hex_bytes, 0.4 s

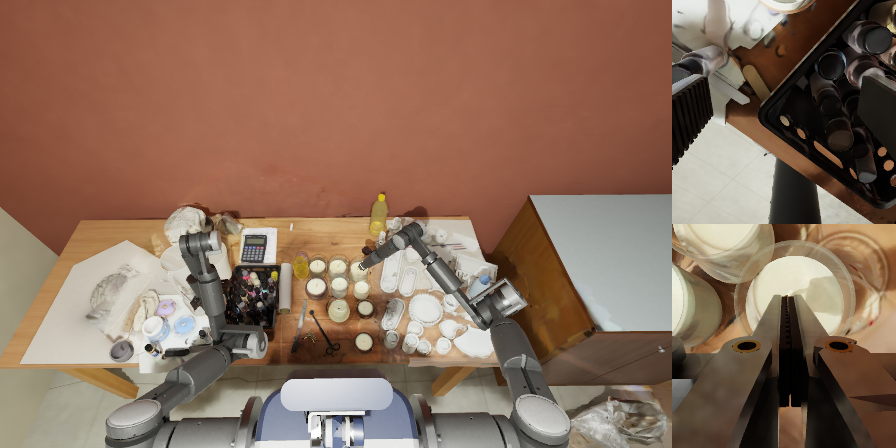R 103 1168 704, -30 92 27, 76 5 65, 1. L -418 1105 511, 0 100 -7, 75 5 66, 74. Camera 1277, 0 79 62, 100 0 0

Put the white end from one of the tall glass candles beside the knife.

8667FA6F3800800800FFF800800800800800800045
